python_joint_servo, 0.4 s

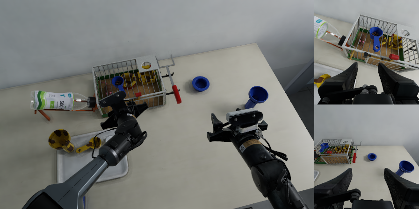R joints 1 54 -31 -4 11 4, 304 -302 258, 89 -1 -46, 0 -100 1, 75. L joints -46 125 -97 50 49 -92, 451 6 150, 73 10 -68, 24 -97 11, 49. Camera 68 -40 864, 46 -10 -88, -21 -98 0
right.servo_j([0.018, 0.949, -0.545, -0.068, 0.199, 0.078])
right.gripper.move(0.075)
left.servo_j([-0.806, 2.187, -1.701, 0.865, 0.860, -1.600])
left.gripper.move(0.049)

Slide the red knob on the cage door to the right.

left.servo_j([-0.871, 2.307, -1.834, 1.052, 0.869, -1.625])
left.gripper.move(0.043)
